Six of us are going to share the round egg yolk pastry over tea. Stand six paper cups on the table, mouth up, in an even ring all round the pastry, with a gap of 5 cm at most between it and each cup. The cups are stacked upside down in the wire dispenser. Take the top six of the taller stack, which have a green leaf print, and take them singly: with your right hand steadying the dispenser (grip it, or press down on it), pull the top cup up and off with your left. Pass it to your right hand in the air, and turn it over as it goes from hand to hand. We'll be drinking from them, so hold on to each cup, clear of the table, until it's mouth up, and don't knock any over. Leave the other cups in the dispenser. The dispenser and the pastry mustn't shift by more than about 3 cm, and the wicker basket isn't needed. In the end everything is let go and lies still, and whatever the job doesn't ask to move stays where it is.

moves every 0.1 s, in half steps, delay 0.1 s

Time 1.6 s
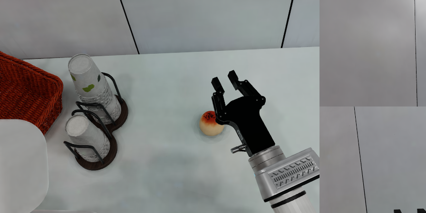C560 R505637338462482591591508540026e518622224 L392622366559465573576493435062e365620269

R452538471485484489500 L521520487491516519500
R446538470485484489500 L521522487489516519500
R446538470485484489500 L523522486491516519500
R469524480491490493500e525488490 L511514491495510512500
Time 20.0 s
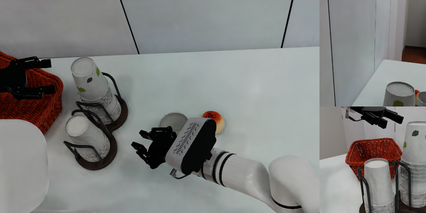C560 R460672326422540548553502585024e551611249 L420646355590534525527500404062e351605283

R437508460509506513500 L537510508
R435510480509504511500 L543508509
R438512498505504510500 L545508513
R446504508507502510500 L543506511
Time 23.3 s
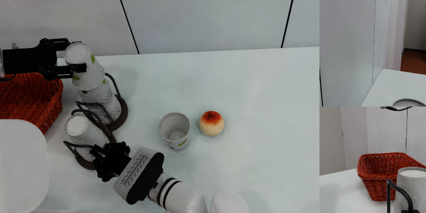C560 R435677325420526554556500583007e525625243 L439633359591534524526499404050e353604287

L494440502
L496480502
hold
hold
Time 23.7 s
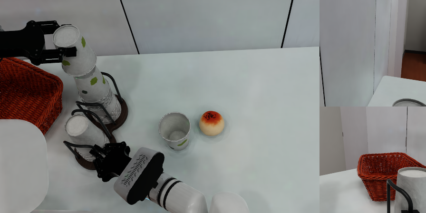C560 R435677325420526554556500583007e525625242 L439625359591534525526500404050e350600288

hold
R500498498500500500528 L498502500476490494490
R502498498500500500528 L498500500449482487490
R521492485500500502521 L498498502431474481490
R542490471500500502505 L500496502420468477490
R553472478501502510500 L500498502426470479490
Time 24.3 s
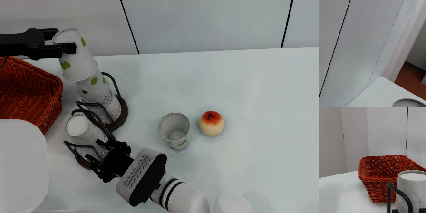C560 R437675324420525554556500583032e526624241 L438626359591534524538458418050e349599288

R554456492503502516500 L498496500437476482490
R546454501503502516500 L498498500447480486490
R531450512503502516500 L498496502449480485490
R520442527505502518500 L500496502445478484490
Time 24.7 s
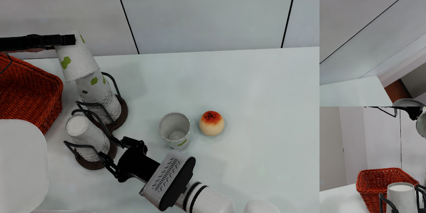C560 R447665323418514556557504582033e532622238 L438626359591534525542419459050e347596288

R516440533505502518500e517496521 L500496502445480486490
R516442533503502518500e518496523 L500496502447480486490
R518442533505500516500 L500496504445478484490
R518442533505500516500 L500498502445478486490
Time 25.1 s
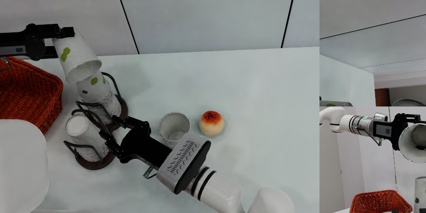C560 R450654329418503557557507582033e534621241 L438626359591534525536407497050e345594289

R516442531505502518500 L500496500445480486490
R516440533505502518500 L500494502445478484490
R516442533503502518500 L500496502445478484490
R516440533503500518500 L500496502445478484490
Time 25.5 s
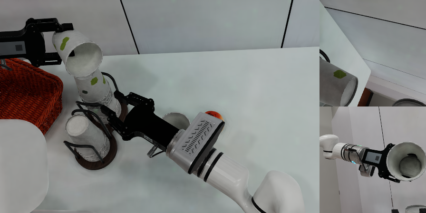C560 R454641336419490558557511581033e535622245 L438626359591534525522412541050e344591289

R516440533505500518500 L502494500445478484490
R514440533505502516500 L500496500447480486490
R514442533503502518500 L502496500471490492490
R514438533505500518500 L500496504494498498490
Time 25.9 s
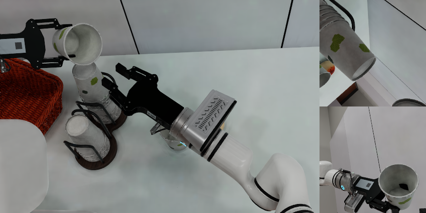C560 R457629343422479559557515581033e535622249 L438626359591534525506432573050e343588290

R514440533505500518500
R495452538505502516500
R479468540503502514500
R472476534503500512500
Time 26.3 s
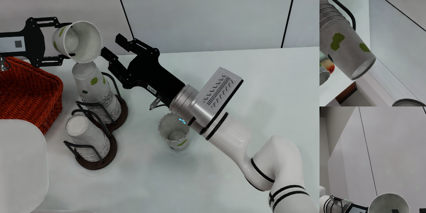C560 R458619351426468559556518581033e532622255 L438626359591534525505433574050e343587290

R480480529503500510500e485498539
R487488517e498496526
R487496511
R487504513
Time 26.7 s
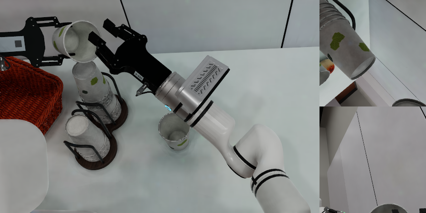C560 R455615355428462558555520581033e529622262 L438625359591534525505433574050e343587290

R483504513
R487502511
R489502509
R491502509
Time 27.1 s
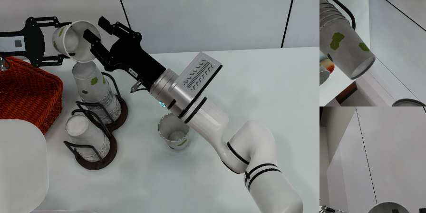C560 R452615357428463558555520581033e527622264 L438625359591534525505433574050e343587290

R491502511e503494516
R491504511e505494518
R496504506
R500502502
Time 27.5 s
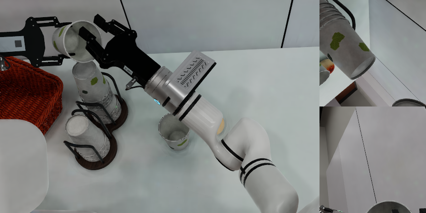C560 R450615359428462558555520581033e527622267 L438625359591534525505433574050e343587290

hold
hold
R500504502
R500504502
hold
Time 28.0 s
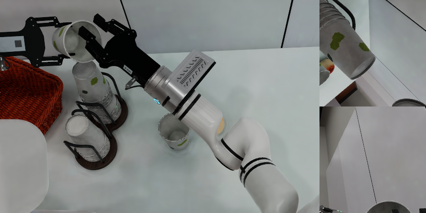C560 R450615359428462558555520581033e527622267 L438625359591534525505433574050e343587290

hold
hold
R500502500498500500467
R498502498498500500467
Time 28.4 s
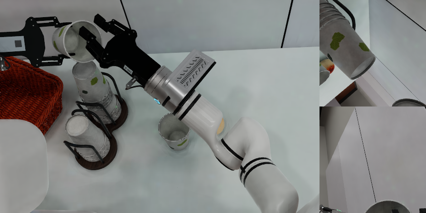C560 R450616359428463558555520581021e527622267 L438625359591534525505433574050e343587290

R498502498500500500479
hold
hold
hold
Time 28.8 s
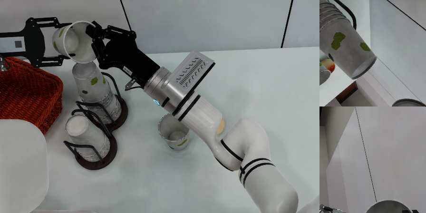C560 R449616359428463558555520581005e527622267 L438626359591535524505433574050e343587290

hold
R502500500 L500498500500500500514
L498498500500500500514
R520492493498498498497 L471488492500500500512
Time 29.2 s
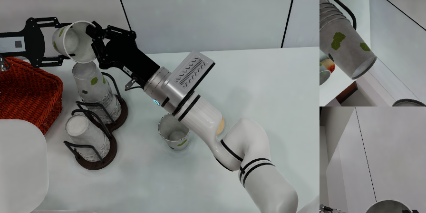C560 R449616359428463558555520581004e527622267 L438626359591535524505433574055e343587290

R535484484 L445480484
R537488485500498496500 L445486488
R539504487493490488500e562470500 L445486486
R547510489489484481498 L439480482
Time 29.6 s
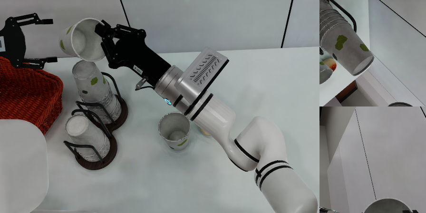C560 R455614356425465557553521582003e534619265 L430622357591534524505433574062e340584287

R548508497493488480498 L445486488
R540526503493486478498 L474498494539512511500
R539548507488482475498 L494502496578528521500
R529532510495490480498 L500504496549520513500
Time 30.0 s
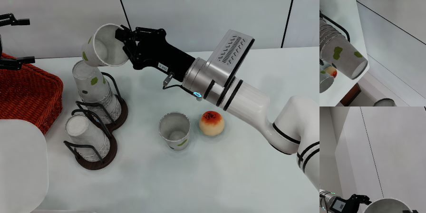C560 R463619356416481551547522586003e546611268 L422619356590534525514420558062e337583283

R525530508497490480498 L502506494547520513500
R527548510490488475498 L500506498574528521500
R529538514493492478498 L502502498553520514500
R525536510495492480498 L502506494549520515500
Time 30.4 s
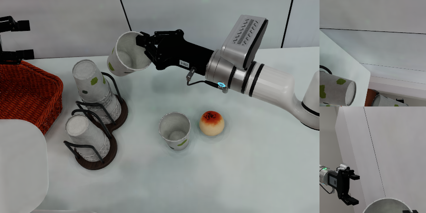C560 R470627359411497546544520587003e550604275 L422619356591534525531406514062e338587282

R529552512490492475498 L502504494569528519500
R527542514493496478498 L502504496555522514500
R525540510495498478498 L502506496553522514500
R527556508490498473498 L500506498569526519500
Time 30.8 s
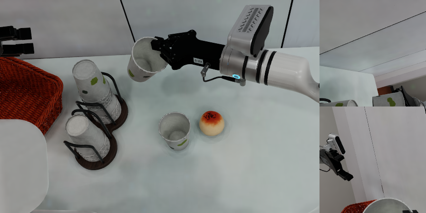C560 R475636361410513542544518588003e551598281 L422619355591534525541414468062e339590282

R527546512492500476498 L500504498555520514500
R523546513493504478498 L502506496555522516500
R523562511488506473498 L502504496572528521500
R518548507493504478498 L502502498555522514500
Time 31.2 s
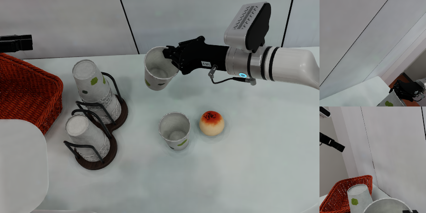C560 R480650364416534542550517585003e552594283 L422619355590534525540453421062e341593282

R517544509493506478498 L502526496533514510500
R516564505488510475498 L498552498529512508500
R512544505493508480498e506494500 L500542496518508505500
R510538505493510484498 L500550496514506503500
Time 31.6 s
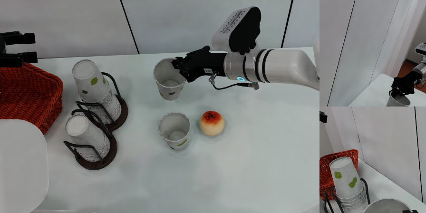C560 R483659365423547544556515582003e553591284 L421624355591534525535473410062e343597282

R508546503491512483498 L498564498522508507500
R508548499491510481498 L498570496518506507500
R504542504495506488498 L500560494516508505500
R504546504497504492498 L500552494516508505500
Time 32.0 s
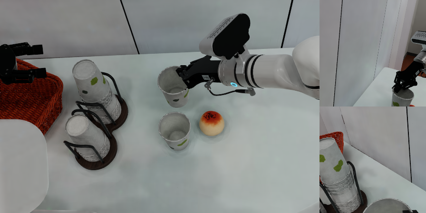C560 R485668366433558546564513576003e553590285 L421635355590534526531489406062e347602282

R500548498498504494498 L502544496514506503500
R496538496 L504534496512506501500
R498524496498502498498 L502526498506504502500
R498520496 L504518498
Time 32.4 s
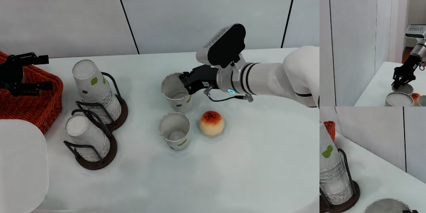C560 R486676366436561547566511574003e551594286 L420644355590534525527500404062e350605282

R496518496 L502516498
R496518498 L502516498
R496514496 L502514498
R498514496 L504514496
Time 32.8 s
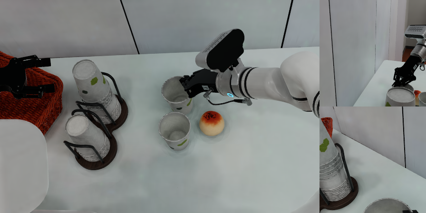C560 R486679366437561547567511574003e549596286 L420646355591534525527501404062e351605283

R498514496 L502514496
R496514496 L502514496
R496510496 L502510496
R496504496 L504506496
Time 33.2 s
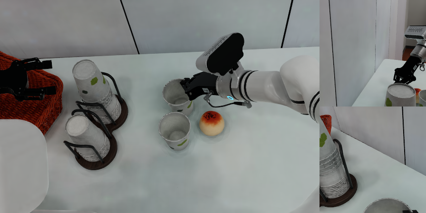C560 R485682366437561547567511574003e547598286 L420648355591534525527500404062e352606284

L504504498
L504504498
L502504496
L502504496
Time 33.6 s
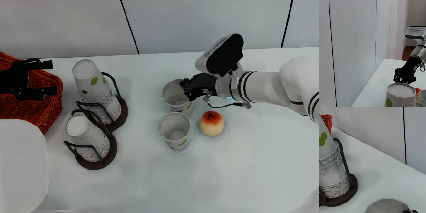C560 R485682366437561547566512574003e547598286 L420649355591534525527500404062e352606284

L502504496
L502504496
L502504496
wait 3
R500500500500500500523
R500498500500500500523
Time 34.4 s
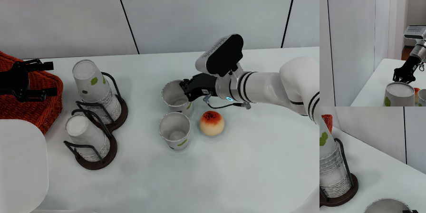C560 R485682366437561547566512574005e547598285 L420649355591534525526500404062e352606284

R510470493502498502518
R519444487
R518448469506500504500
R505460450510500505500
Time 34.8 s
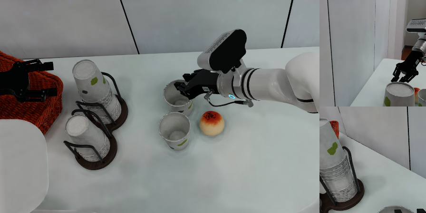C560 R485675363434559547565512575025e552595283 L420649355591534525526500404062e352606284

R496474436508498505500
R490488441508500505500
R484502439508500505500
R473512432507498508500
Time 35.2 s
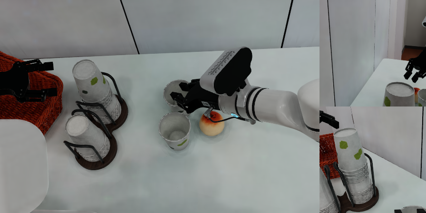C560 R482670350431552550562509578025e559596270 L420649355591534525526500404062e352606284

R481508455504500506500
R475508458504500506500
R465504452508500505500
R454508437509498507500
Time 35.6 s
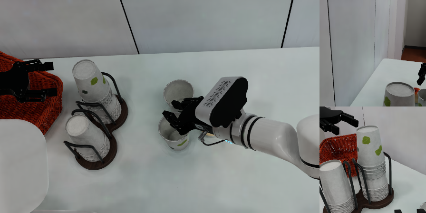C560 R477671341428547551561507579025e558601260 L420649355591534525526500404062e352606284

R469506460504500506500
R466506464504500506500
R451504461508498505500
R439506450509498509500
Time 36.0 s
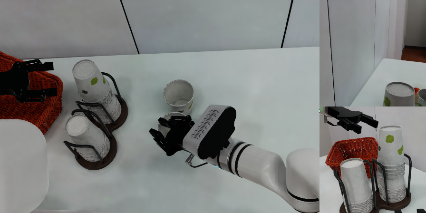C560 R470672332426542553560504580025e555607251 L420649355591534525526500404062e352606284

R458504467505498508500
R456504473503500508500 L512504503
R448506471508498505500 L524508506
R433506462509498507500 L535510510
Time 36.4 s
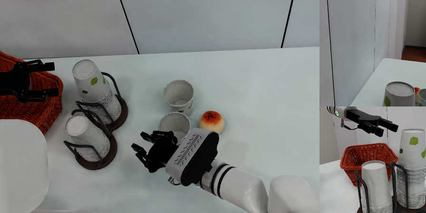C560 R460672325423536554558503581025e548613243 L421650355591534525527500404062e353606284

R454504475504500506500 L525504508
R449506489504498506500 L533504510
R444512498506498506500 L541504513
R440508498507498508500 L547504513
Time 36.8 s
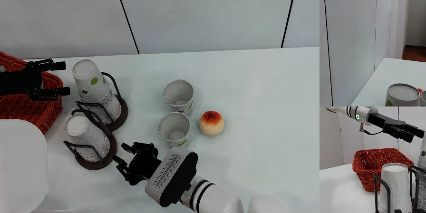C560 R448674321421529554556500583025e538619239 L429652357591535525527500404062e356608286

R450506501504500506500 L537502512
R472504502 L522500507
R478502507 L516498505
R481508511 L515498507
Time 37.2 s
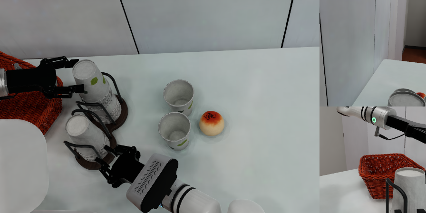C560 R441675321420526554556500583025e531622239 L433653358591534525526500404062e358609287

R481506513 L516498507
R485506511 L512498505
R489506509 L510500503
R489504509 L510498503
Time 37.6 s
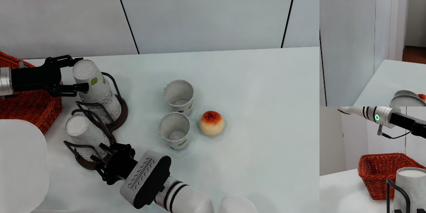C560 R438676323420526554556500583025e528624241 L435653359591534525526500404062e360609287

R489504509 L510498505
R489506509 L510496505
R490504507 L508498503
R494502504 L506498502
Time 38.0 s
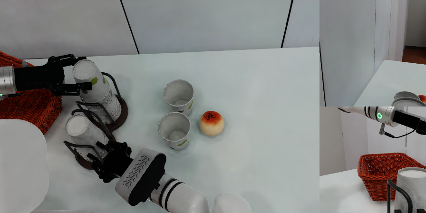C560 R436677325420526554556500583025e527624243 L437653359591534525526500404062e360610288

L504498502
hold
hold
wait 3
R500500500500500500475 L502498502500500500460
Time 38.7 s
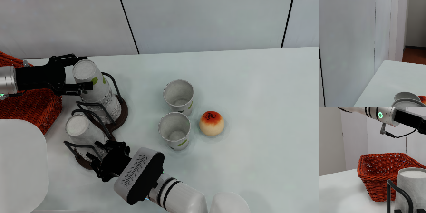C560 R435677325420526554556500583025e526625243 L438653359591534525526500404062e360610288

R498500502500500500475 L502500502500500500460
R498500502500500500486 L502500502500500500460
R498500500500500500495 L500500500500500500460
R500500500500500500495 L500500500500500500460
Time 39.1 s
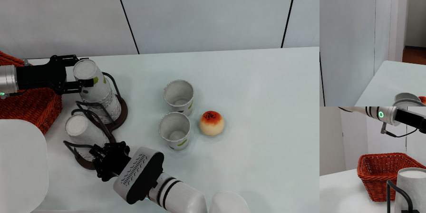C560 R435677325420526554556500583006e526625244 L438652360591534525526500404049e360610288

R500500500500500500495 L500500500500500500460
L498482500
L498462500
L496434502
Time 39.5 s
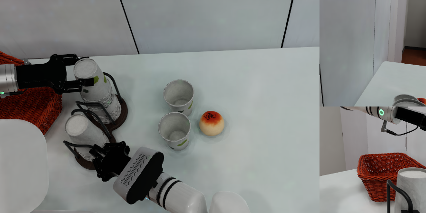C560 R435677325420526554556500583006e526625244 L439650359591534524526499403049e359609288

L494418502
L492406503
L490404503
L492442503
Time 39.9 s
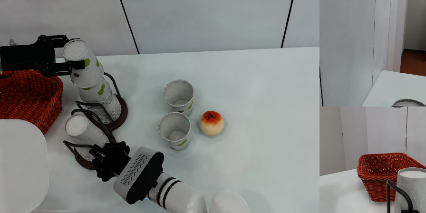C560 R435677325420526554556500583006e526625244 L439633359591534524526499403049e354605287

L494482502
L496502502
L496502502
L496500500
hold
hold
L496502500
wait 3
R500500498500500500528 L498500502476490494490
R502500498500500500528 L498500502449480487490
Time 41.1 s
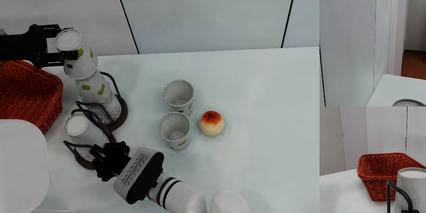C560 R435677325420526554556500583011e527624243 L438628359591534525529492405049e351602287

R525490484500500504521 L498498502431474481490
R548482469502500506505 L500496500420470477490
R557466482503502512500 L500498502429472481490
R548450503503502518500 L500498502441476484490
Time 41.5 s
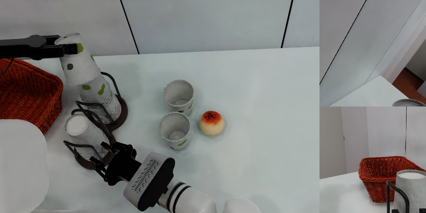C560 R441674322419523555556501583032e529623240 L438628359591534525541445427049e349600288

R541438513505502520500 L500496502447480484490
R531440520505502518500 L500496502449480485490
R522438529505502520500 L500498502447480486490
R516434535507500520500 L502496500447480486490
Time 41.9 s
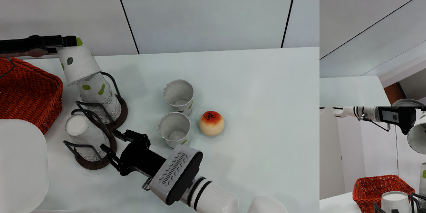C560 R449660326418508557558506582033e533622240 L438628359591534525541415468049e348598288

R510458523505500512500e511498521 L500498502467488490490
R510458523505500512500 L500496502467488490490
R516448529503500516500 L502498502453482487490
R520434537505502520500 L500498502449480487490
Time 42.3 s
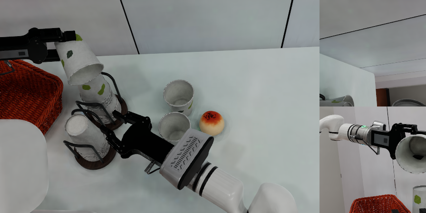C560 R451652331418500557557508582033e535621243 L438628359591534525536407496049e347596288

R511458521505500512500 L500496502467488490490
R510458523503500514500 L500496502467488490490
R514446531505502518500 L500498502451482487490
R517434537507502520500 L500498502447480486490
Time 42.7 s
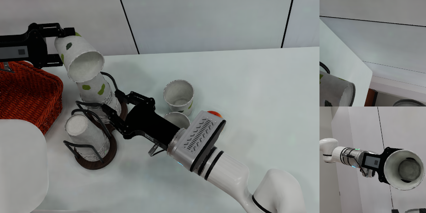C560 R454642337419489558557512581033e535621247 L438629359591534524527408530049e346594289

R507456522503500512500 L500496504467486490490
R510456523503500514500 L500498502467486490490
R514446529505500516500 L500496502453482487490
R517434537507502520500 L500498500447480486490
